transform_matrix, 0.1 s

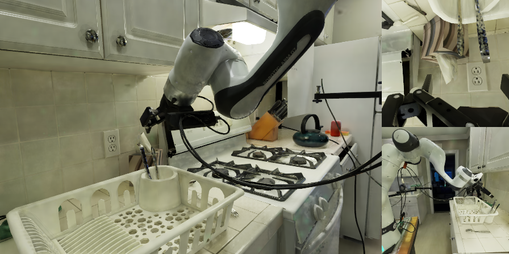R 777 -46 252, 65 -38 -66, 50 86 -1, 85. Camera 368 530 365, 46 -88 -15, -89 -46 -2
matrix: -0.572 0.505 0.647 0.777 0.328 0.863 -0.384 -0.046 -0.752 -0.008 -0.659 0.252; gripper: 0.085

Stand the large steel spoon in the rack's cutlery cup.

done
